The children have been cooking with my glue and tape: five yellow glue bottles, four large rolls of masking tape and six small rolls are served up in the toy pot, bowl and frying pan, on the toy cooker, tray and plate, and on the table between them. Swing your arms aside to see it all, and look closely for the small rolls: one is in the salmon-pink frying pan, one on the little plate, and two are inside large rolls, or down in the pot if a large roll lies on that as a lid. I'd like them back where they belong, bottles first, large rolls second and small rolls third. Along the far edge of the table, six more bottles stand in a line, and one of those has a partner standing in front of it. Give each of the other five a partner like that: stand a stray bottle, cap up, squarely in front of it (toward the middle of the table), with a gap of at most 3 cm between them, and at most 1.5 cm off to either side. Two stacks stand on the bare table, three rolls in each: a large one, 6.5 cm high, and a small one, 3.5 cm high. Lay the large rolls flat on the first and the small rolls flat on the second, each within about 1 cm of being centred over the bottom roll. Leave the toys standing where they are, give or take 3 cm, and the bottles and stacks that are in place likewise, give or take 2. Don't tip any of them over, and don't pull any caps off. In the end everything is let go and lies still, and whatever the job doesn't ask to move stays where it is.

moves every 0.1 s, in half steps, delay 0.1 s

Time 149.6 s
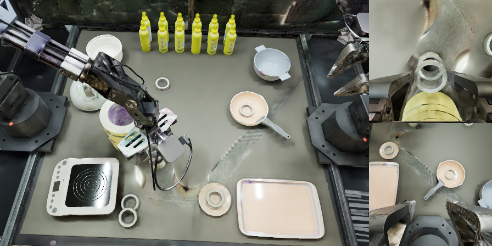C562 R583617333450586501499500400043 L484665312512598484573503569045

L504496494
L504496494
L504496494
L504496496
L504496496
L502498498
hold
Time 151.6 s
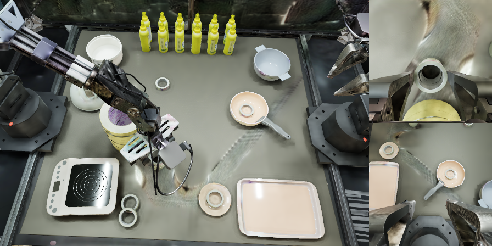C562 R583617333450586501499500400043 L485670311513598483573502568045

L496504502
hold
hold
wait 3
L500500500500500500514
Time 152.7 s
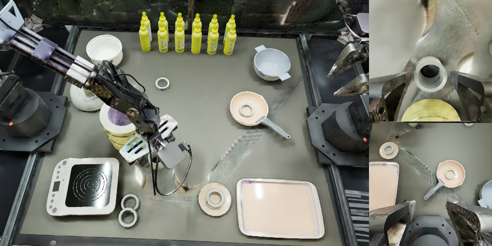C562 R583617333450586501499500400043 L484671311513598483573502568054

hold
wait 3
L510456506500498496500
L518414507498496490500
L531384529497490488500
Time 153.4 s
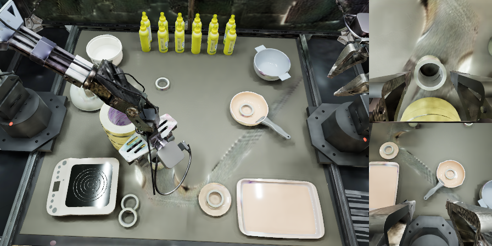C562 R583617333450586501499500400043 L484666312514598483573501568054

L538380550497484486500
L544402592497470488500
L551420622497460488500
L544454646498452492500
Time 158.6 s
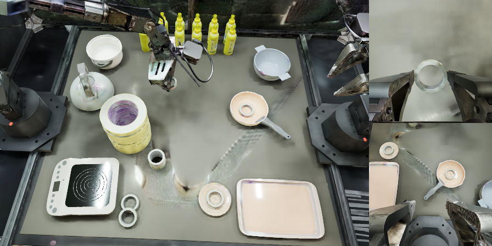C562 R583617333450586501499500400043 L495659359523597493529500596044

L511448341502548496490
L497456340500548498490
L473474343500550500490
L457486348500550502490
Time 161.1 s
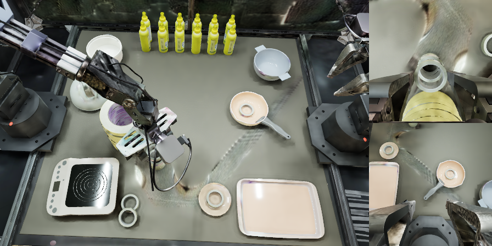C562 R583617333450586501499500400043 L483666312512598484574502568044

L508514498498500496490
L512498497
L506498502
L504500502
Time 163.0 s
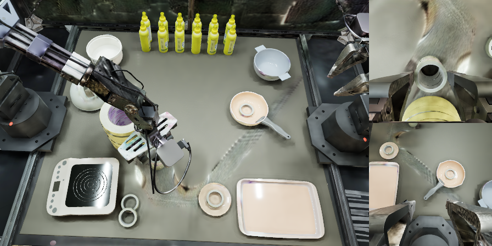C562 R583617333450586501499500400043 L484667311514598483574501567049

L498502502500498500508
hold
hold
hold
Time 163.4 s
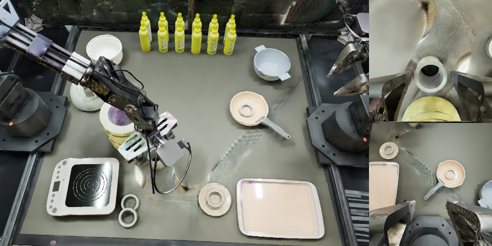C562 R583617333450586501499500400043 L484667311514597483574501568054

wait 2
L504462496500502496500
L508422490498502492500
L497408468500500492500
L482416451504496496500
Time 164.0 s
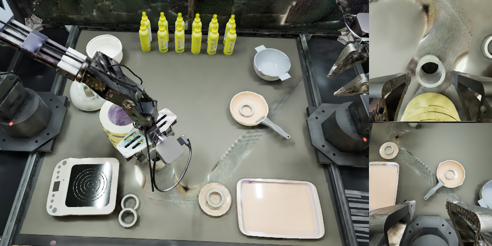C562 R583617333450586501499500400043 L484659311516597483572500569054

L454450410512492503500
L435474385520490509500
L426496365526488505500
L424516363532484503500
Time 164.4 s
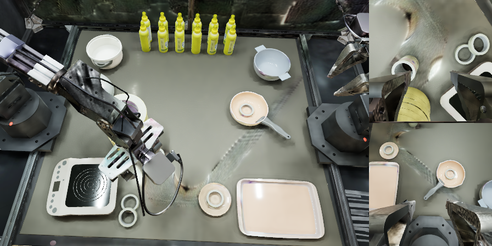C562 R583617333450586501499500400043 L474654294513599494564496576054

L433540379532484497500
L441556396532486493500
L463560440524490493500
L479556475518494495500
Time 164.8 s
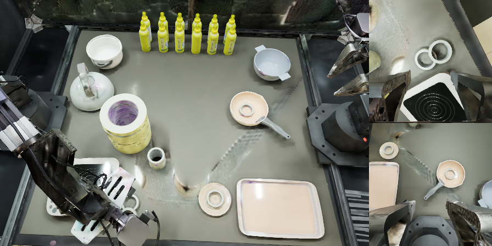C562 R583617333450586501499500400043 L462664275514598514555481581054

L498534498510496498500
L502516502
L502504498
hold
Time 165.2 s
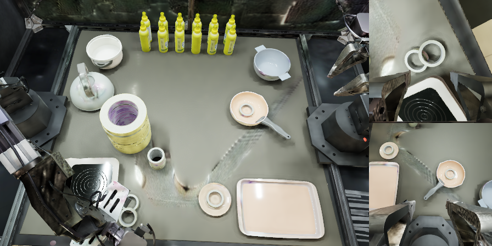C562 R583617333450586501499500400043 L462667275514598517553478582054

hold
hold
hold
L500496496
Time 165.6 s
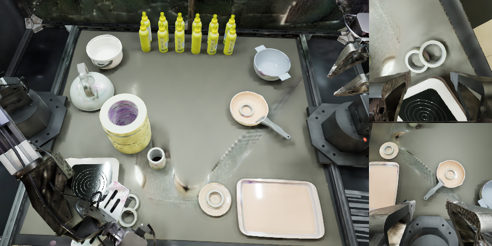C562 R583617333450586501499500400043 L462667275514597517554477581054

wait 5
L518524493
L535548486
L528560499502500502500
L515562515
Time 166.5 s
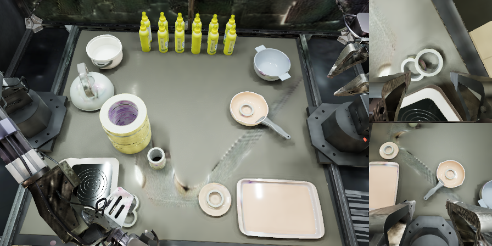C562 R583617333450586501499500400043 L465674273514597518554477581054

L509536512
L508516506498500498500
L504506504
L502504506
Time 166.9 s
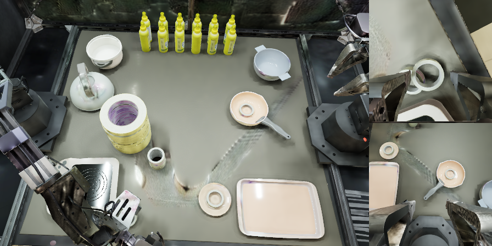C562 R583617333450586501499500400043 L467678273515597517554477581054

L502502510
L500502510
L500502510
L500502508
L500502506
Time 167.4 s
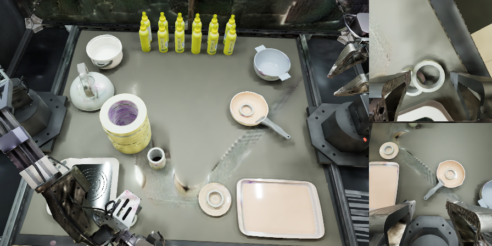C562 R583617333450586501499500400043 L467678273515597517554477581054

hold
hold
hold
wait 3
L500498500500500500480
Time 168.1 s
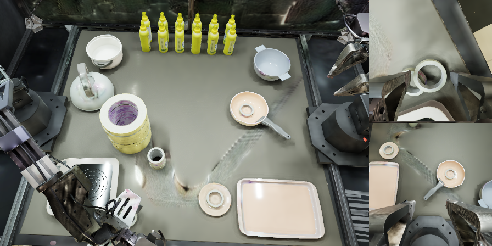C562 R583617333450586501499500400043 L467678274515597517554477581050

L500498500500500500480
L500498500500500500488
L498498498500500500490
L500498500500500500490
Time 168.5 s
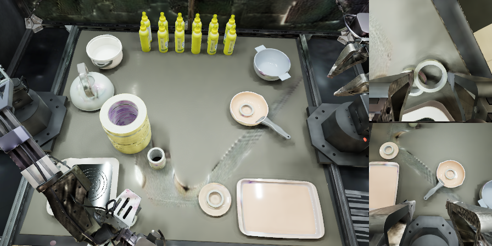C562 R583617333450586501499500400043 L467678274515597517554477581045

L500498500500500500490
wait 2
L506462500496500496490
L510426500494498496490
L513414525492500500490
L516418549490500506490
L532428587482500509490
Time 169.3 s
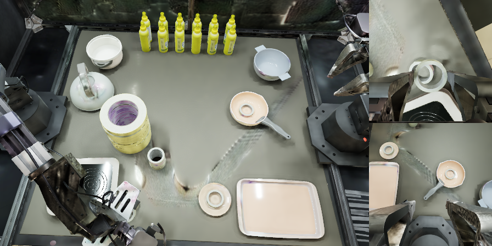C562 R583617333450586501499500400043 L468666278514598514554480582045

L541436608474498509490
L554446624470496501490
L556458628468496495490
L549478610472496493490
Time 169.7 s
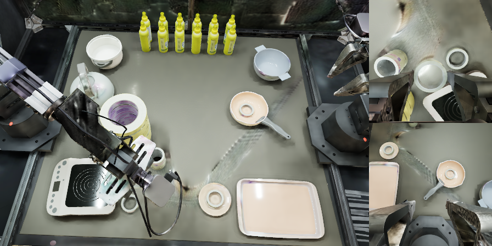C562 R583617333450586501499500400043 L477656299512599499554495584045

L544492592476496491490
L532514553484498493490
L527526525490500492490
L516522503494502496490
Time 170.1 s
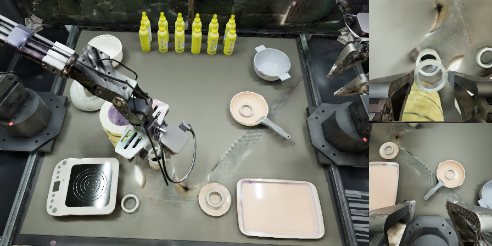C562 R583617333450586501499500400043 L484656312518598488552501585045

L508516496
L502516496
L500516498
L500516498
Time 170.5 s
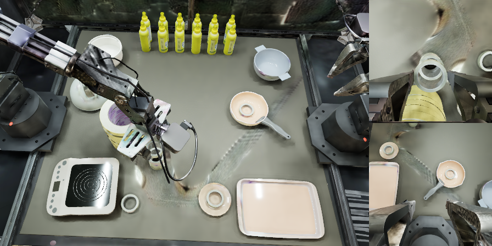C562 R583617333450586501499500400043 L484657312518598487553501585045

L500514498
L500510498
L500506500
L498504500
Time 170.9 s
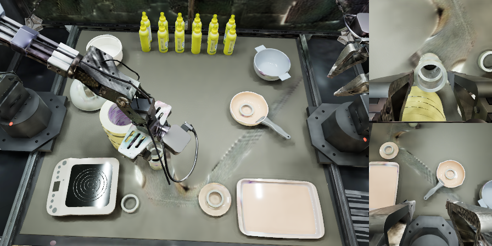C562 R583617333450586501499500400043 L484658312517598487553502585045

L500502500
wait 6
L496528502500500504490
L490556504502500510490
L496542502500500504490
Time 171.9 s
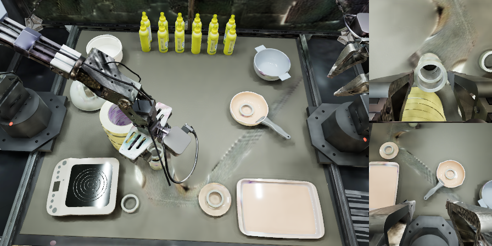C562 R583617333450586501499500400043 L484662312515598488553503585045

L504516498500500498490
L506500498
hold
hold
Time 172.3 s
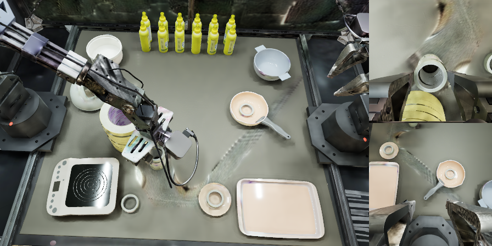C562 R583617333450586501499500400043 L485664312516598487553503585045

hold
hold
L498502498500500500514
L498500498500500500511
L498500500500498500508
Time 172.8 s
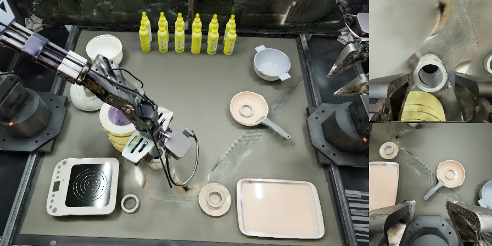C562 R583617333450586501499500400043 L484665312516598487553503585053

hold
hold
hold
hold
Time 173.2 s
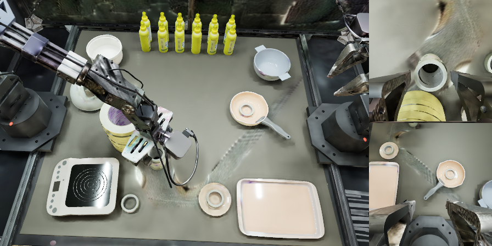C562 R583617333450586501499500400043 L484665312515598488553503585054

hold
L502498498
L504458494498502496500
L507420488496502492500
L485424475498490494500
L460450464502480500500
L431492433504462504500
